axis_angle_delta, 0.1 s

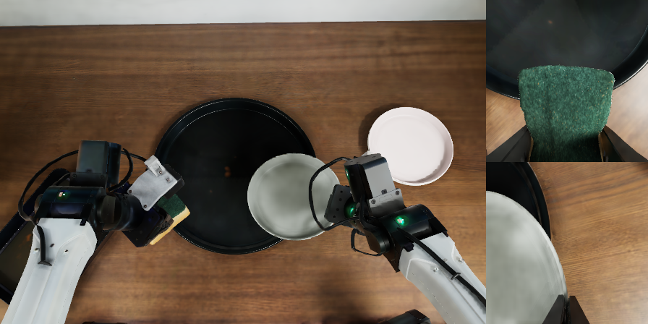R 260 -171 104, 45 8 -89, -24 -95 -20, 3. L 230 169 130, 18 -39 -90, -69 -71 17, 44. Camera 24 27 901, 37 -1 -93, -2 -100 1

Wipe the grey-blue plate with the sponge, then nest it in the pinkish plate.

right position: 3.9 -5.6 0.2; rotation: 0.52 -0.78 0.35 8.1; gripper: 0.0
left position: -0.4 7.4 0.5; rotation: 0.36 -0.93 0.12 4.9; gripper: 4.2
